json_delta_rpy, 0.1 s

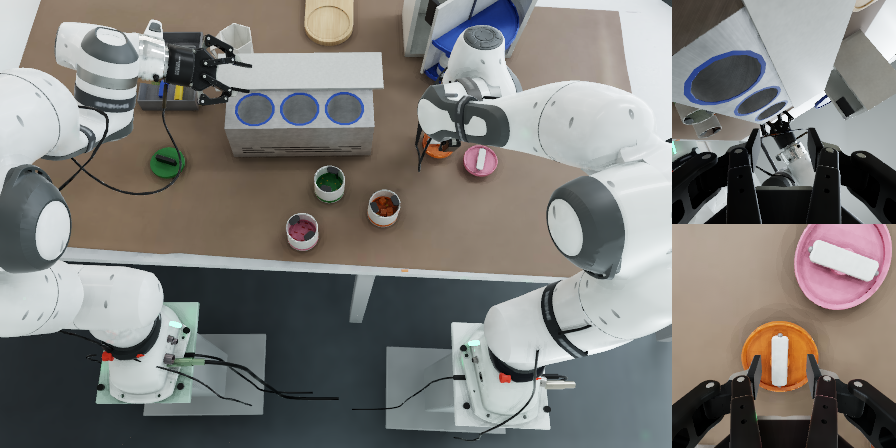R 463 -252 45, 1 0 -100, -99 -11 -1, 46. L 482 192 210, 19 -87 -46, 85 -8 51, 48. Camera -187 -27 1094, 37 1 -93, 6 -100 1

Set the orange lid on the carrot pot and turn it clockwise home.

{"left": {"position": {"x": -9.7, "y": -18.3, "z": 5.0}, "rotation": {"roll": -4.9, "pitch": 4.9, "yaw": -0.4}}}
